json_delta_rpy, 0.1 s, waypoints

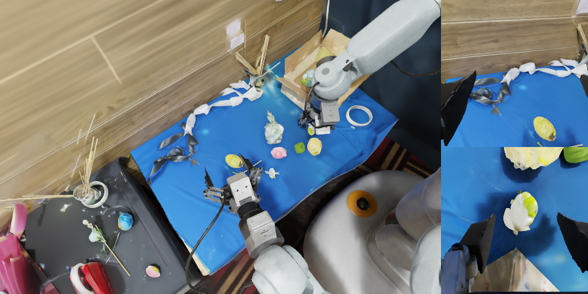R 405 -47 48, 2 -14 -99, 60 80 -10, 59. L 421 341 277, 93 -24 -27, -25 -97 -1, 92. Camera 192 471 897, 38 -22 -90, -61 -79 -6

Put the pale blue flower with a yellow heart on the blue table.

{"right": {"position": {"x": 4.2, "y": -0.1, "z": 52.0}, "rotation": {"roll": -0.2, "pitch": -0.4, "yaw": 0.2}, "grip": 0.86}}
